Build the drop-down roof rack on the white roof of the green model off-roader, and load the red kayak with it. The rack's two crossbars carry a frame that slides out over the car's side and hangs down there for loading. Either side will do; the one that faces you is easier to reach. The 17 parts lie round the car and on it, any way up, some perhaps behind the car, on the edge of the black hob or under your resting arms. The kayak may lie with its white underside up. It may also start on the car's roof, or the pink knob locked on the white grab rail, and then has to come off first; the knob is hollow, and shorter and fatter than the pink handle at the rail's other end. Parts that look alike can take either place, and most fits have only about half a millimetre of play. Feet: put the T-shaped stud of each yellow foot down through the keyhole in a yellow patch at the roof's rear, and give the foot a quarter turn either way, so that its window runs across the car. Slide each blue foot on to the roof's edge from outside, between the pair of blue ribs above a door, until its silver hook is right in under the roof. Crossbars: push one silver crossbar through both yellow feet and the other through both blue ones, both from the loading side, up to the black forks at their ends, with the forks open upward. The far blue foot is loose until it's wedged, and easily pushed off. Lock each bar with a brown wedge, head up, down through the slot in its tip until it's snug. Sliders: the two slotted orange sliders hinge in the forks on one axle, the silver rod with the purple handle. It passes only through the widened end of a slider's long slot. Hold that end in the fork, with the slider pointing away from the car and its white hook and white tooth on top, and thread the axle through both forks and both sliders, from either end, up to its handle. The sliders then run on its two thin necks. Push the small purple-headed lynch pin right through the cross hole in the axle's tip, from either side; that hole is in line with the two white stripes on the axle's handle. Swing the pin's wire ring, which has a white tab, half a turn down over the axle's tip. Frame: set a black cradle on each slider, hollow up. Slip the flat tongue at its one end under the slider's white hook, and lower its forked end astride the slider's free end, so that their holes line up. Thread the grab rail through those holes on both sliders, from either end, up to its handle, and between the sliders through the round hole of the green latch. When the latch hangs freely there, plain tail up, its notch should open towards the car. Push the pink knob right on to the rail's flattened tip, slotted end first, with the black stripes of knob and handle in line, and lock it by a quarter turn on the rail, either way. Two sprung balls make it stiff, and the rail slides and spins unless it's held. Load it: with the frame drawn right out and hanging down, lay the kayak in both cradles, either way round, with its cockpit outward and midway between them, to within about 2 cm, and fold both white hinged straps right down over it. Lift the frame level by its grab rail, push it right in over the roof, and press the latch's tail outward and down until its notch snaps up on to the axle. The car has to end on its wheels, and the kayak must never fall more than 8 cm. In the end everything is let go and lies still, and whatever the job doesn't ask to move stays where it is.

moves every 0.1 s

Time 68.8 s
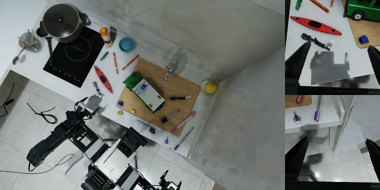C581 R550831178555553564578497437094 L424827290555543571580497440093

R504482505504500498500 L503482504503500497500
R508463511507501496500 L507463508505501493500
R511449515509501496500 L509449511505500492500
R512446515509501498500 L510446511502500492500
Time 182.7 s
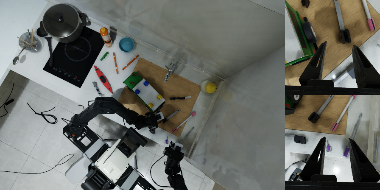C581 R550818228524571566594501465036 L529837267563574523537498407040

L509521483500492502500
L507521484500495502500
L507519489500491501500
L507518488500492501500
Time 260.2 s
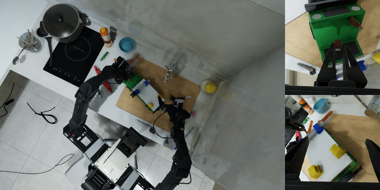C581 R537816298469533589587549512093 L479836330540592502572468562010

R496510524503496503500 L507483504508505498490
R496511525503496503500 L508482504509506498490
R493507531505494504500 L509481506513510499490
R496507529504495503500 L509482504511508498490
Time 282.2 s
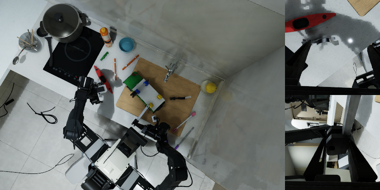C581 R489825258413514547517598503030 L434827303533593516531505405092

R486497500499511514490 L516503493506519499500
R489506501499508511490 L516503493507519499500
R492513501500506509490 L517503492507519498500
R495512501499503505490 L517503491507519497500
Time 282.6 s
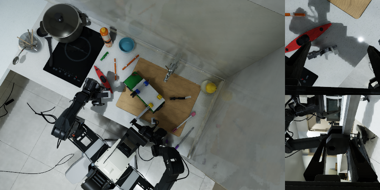C581 R486827259419499559499600501030 L441828300538591515503515401092

R496507499 L516504491507518498500
L516504492507518498500
R499495501 L518503491507518497500
R499495501 L518504492507517497500
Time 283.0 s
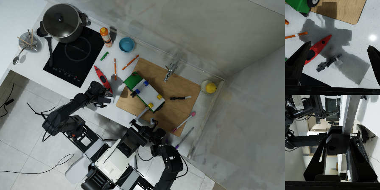C581 R485829259419500558499600499030 L447829298544589515479526406092

R499495500 L518505490507518496500
R500496500 L518506491508517496500
R500496500 L518506490508517497500
R499497500 L519506490507517496500
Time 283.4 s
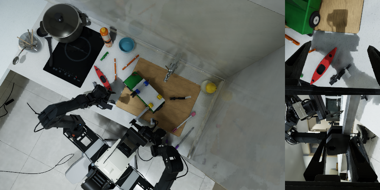C581 R485828259419499559499600500030 L455831295552584514459539418092

L519506490507516496500
L519507490508515496500
L520507489508516495500
L520507489508516495500
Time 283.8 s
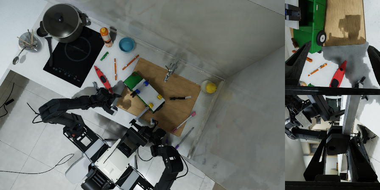C581 R485828259419499559499600500030 L463832291561578512445553435092

L520507489509515495500
L522508489509515495500
L522509488508515494500
L523509487508514494500
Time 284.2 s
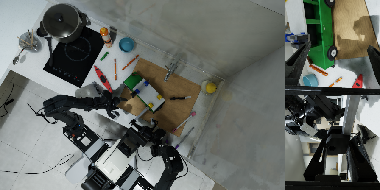C581 R485828259419499559499600500030 L470833288569571510440565454092

L524509486508514494500
L525509485508514493500
L523510487507512494500
L517510488505509497500
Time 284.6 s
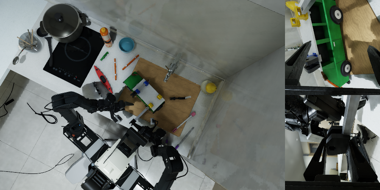C581 R485828259419499559499600500030 L481834283579562504441577476092

L514508490503506498500
L512506492502504498500
L510506494502503499500
L508505495502503499500
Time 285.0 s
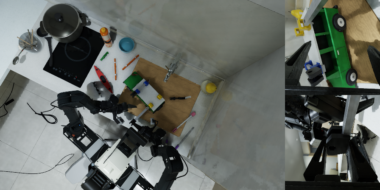C581 R485828259419499559499600500030 L486836281581559502443580482092

L507504495502503499500
L507504496501502499500
L507504496501502499500
L507504496502502499500
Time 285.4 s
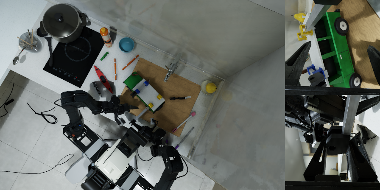C581 R485828259419499559499600500030 L489836279582557502444582486092

L504503497
L501503497
L500502499
hold
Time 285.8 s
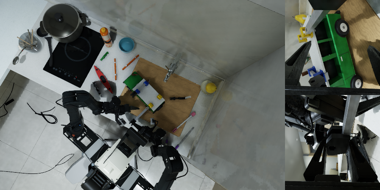C581 R485828259419499559499600500030 L489837279582557501444582487092

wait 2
R502499500501500498490
R503498500501500496490
R503498500
R502497501
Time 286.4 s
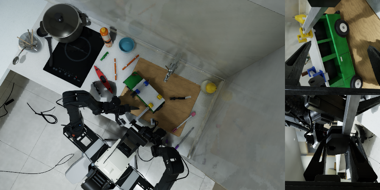C581 R485828258419502558502600500030 L489837279582557501444582487092

hold
hold
hold
R502501502500500501490
R503502504
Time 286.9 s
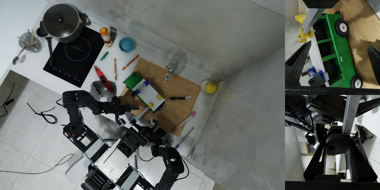C581 R485827259419501559502600500030 L489837279582557501444582487092

R504502505
R504503504
R504502504
R505502505
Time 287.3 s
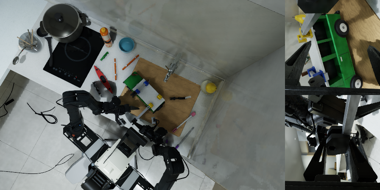C581 R487827260418500558501600501030 L489837279582557501444582487092

R505502504
R504503504
R504503504
R504503504
R505502504
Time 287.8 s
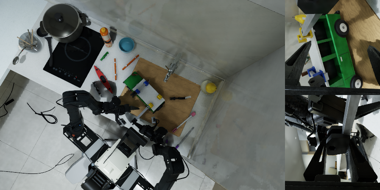C581 R486827260418500557501600501030 L489837279582557501444582487092

R505502504
R504502503
hold
R498500498
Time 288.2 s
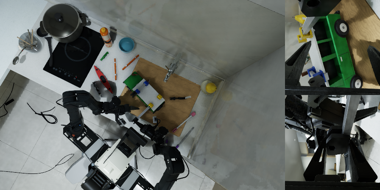C581 R488828261419501559502600500030 L489837279582557501444582487092

R498500498
R498500498
R498500499
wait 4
R504500504
R509500509
R516500515
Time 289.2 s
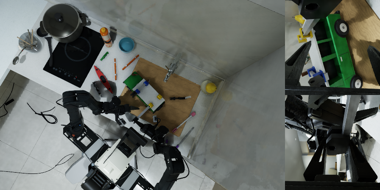C581 R489827263418501558501600500030 L489837279582557501444582487092

R519501518
R515500514
R512500511
R511500510
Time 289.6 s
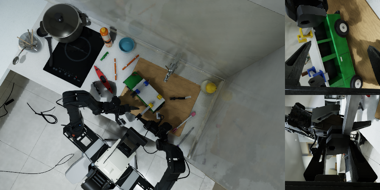C581 R494827267419501558501600500030 L489837279582557501444582487092

R511501510
R510500509
R508500507
R507500506
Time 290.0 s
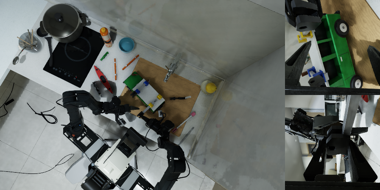C581 R497827270419501558501600500030 L489837279582557501444582487092

R506501505
R507501506
R507500505
R505500504
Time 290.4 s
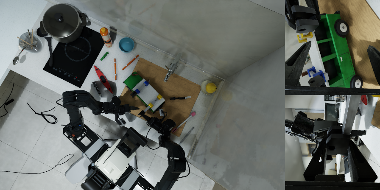C581 R499827272419501559501600500030 L489837279582557501444582487092

R503500502
hold
hold
hold
hold
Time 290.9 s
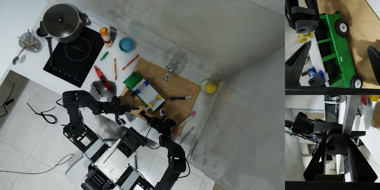C581 R499827273419501558501600500030 L489837279582557501444582487092

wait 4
R501500501
R503500503500499501490
R504500504
R504500504
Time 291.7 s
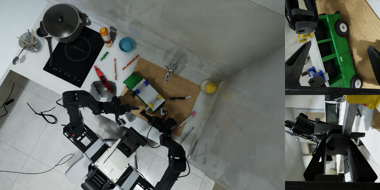C581 R501827274418500558500600501030 L489837279582557501444582487092

R503500504
R503500504
R502501502
hold
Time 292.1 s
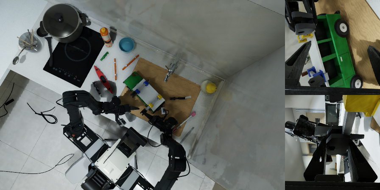C581 R502827275418500558500600500030 L489837279582557501444582487092

hold
hold
R504500504
R508500508
R507500507
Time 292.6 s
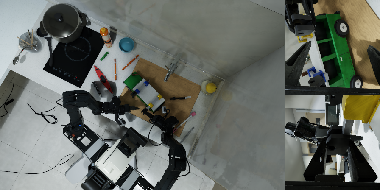C581 R504827276418500558500600500030 L489837279582557501444582487092

R506500506
R506500506
R507500507
R505500506
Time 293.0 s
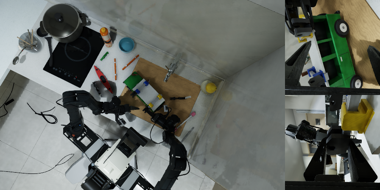C581 R506827279418500558500600500030 L489837279582557501444582487092

R505500505
R505500505
R505500505
R503500503
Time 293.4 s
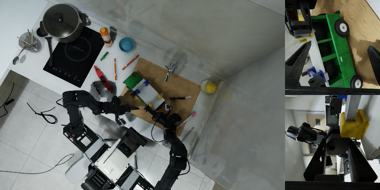C581 R508827280418500558500600500030 L489837279582557501444582487092

hold
hold
hold
L489501501493496500460
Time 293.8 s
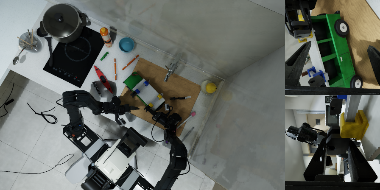C581 R508827280418500558500600500030 L489837279582557501444582487092

R501499500 L478502503487492501460
R501499500500501500514 L477502507486489502460
R501499500500501500512 L483500509486488501476
R509500494500500500510 L487501509486488501489
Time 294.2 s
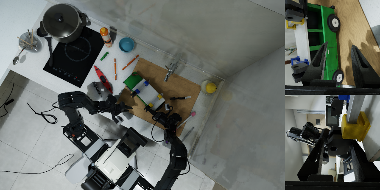C581 R508827280418499558500600502041 L482838280581558500447575460036

R517501487 L488502509486488502500
R526500481500501498500 L490501508487489501500
R529499477500501497500 L493501508489491501500
R527497478499501497500 L494501507491492501500
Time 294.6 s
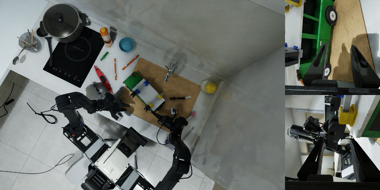C581 R516827275419501558503600503041 L479839283580560500452565442035

R522496479497504491500 L494501508489490501500
R518495478497505485500 L494501509486489501500
R515491478497505483500 L494502510485488502500
R513490480498505483500 L494501511486487502500
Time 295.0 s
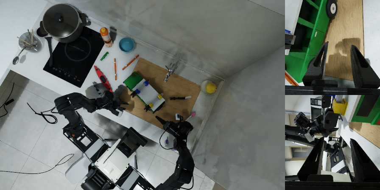C581 R525827266425520563524597499041 L476840286578562500462549421035

R511491480498505483500 L495500511486488501500
R511492480497505483500 L495501511486488501500
R511491480498505484500 L495502511486487502500
R510491480498505484500 L496502510486487502500
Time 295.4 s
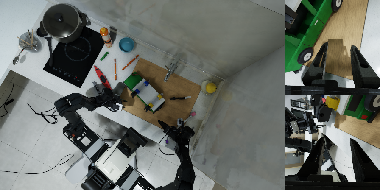C581 R529825260435536567545589495041 L474841289577564500474532409035

R510492479498505483500 L497502511486487501500
R510492479498504483500 L496502511486487501500
R509491479498504483500 L496502511486487502500
R509492479498505483500 L496502511486487502500
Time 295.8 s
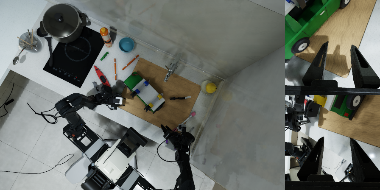C581 R535824252454556570568572487041 L473842293576565501494509401035

R509492479499505484500 L497502511487487501500
R509493479499504484500 L497502511486487502500
R509493479498504483500 L497502511486487502500
R508493479498504483500 L497501512487487501500
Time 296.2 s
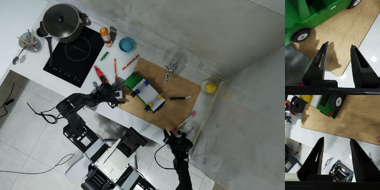C581 R540822245475566570583553480041 L472842297575567502512488401035

R508493479499504484500 L497502511486487501500
R509494478499504484500 L497503511486487502500
R509494479499504483500 L498502511486487502500
R508493480499504484500 L497502511486486502500
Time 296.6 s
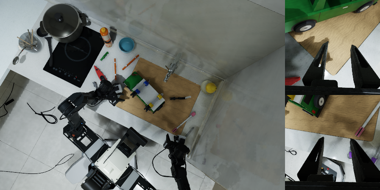C581 R545820238498572570591530473041 L470843301573568501531469410035

R508494480499504484500 L497501512487486502500
R509494479499504484500 L498501511487487501500
R508494479499504484500 L498501511486487501500
R508494480499504484500 L497502511486486502500
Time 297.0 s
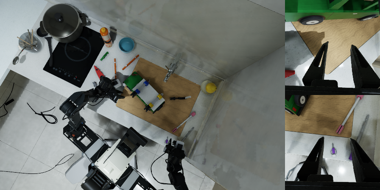C581 R550818231518572567594508466041 L470843304572569501545455423035

R503497488499502491500 L498501512487486501500
R499500495 L498501511487487501500
R499501498 L498502511486486501500
R499501498 L498501512486486501500
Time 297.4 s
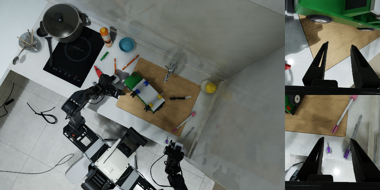C581 R550817229525570567593501464041 L469843309571571502561440447035

R499502498 L498501512487487502500
R499502498 L498501512487486502500
R500501498 L499500511487486501500
L499500511487486501500
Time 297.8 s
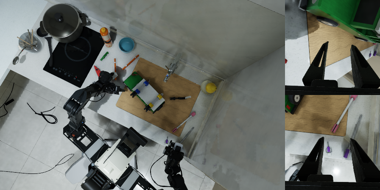C581 R550817229525570566593501464041 L468843313569572502570434473035

L499500511487486501500
L499500511487486501500
L499500511487486501500
L499500511487486501500
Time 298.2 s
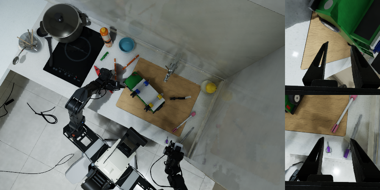C581 R550817228525570567593501464041 L468843317568573502573432500035

L499500511487486501500
L499500511487486501500
L499500511487485501500
L500500511487485501500
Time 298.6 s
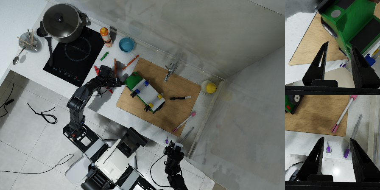C581 R550817228525570567593501464041 L468843321567574502571435525035

L500499511487486501500
L500499511488486500500
L500500508493492500500
L500500506493493501500
